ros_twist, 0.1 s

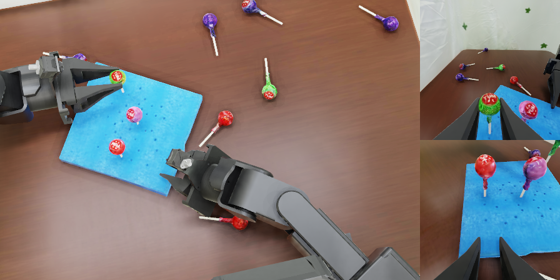R 317 62 30, 49 67 -56, 81 -58 1, 23. L 467 119 98, -1 -100 -9, -100 0 1, 24. Camera 107 43 1055, 23 -5 -97, -22 -98 0

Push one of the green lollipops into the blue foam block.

right_twist: {linear: {x: 0.000, y: 0.000, z: 0.000}, angular: {x: 0.00, y: 0.00, z: 0.00}}
right_gripper: {position: 0.024}
left_twist: {linear: {x: -0.005, y: 0.010, z: -0.024}, angular: {x: 0.00, y: 0.00, z: 0.00}}
left_gripper: {position: 0.000}
